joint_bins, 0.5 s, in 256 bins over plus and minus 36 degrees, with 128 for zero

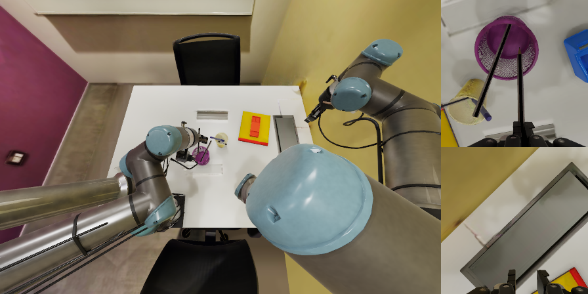R joints 51 -96 113 -107 -90 -85, 419 -434 216, 0 0 -100, -72 69 0, 26. L joints 27 -124 145 -131 -70 -43, 341 90 183, 45 -13 -88, 27 96 0, 7. Camera 71 -14 764, 35 0 -94, 0 -100 0

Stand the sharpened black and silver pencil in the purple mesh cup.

128 128 128 128 128 128 77 119 122 141 125 131 119 1
